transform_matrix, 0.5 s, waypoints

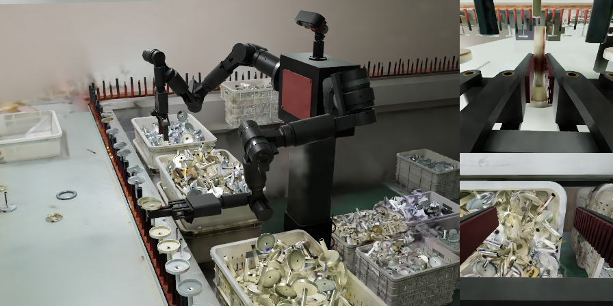R 435 -446 224, -2 -1 -100, -1 -100 1, 86. L 629 216 195, 100 1 1, -1 100 0, 12. Camera 904 1671 935, -33 -88 -34, -94 35 0
right matrix: 1.000 -0.011 -0.022 0.435 -0.012 -1.000 -0.012 -0.446 -0.021 0.013 -1.000 0.224; gripper: 0.086
left matrix: 0.007 -0.006 1.000 0.629 -0.002 1.000 0.006 0.216 -1.000 -0.002 0.007 0.195; gripper: 0.012

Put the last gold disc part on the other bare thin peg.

right matrix: 1.000 -0.012 -0.021 0.435 -0.012 -1.000 -0.013 -0.446 -0.021 0.013 -1.000 0.224
left matrix: -0.002 -0.002 1.000 0.626 -0.009 1.000 0.002 0.214 -1.000 -0.009 -0.002 0.192; gripper: 0.008
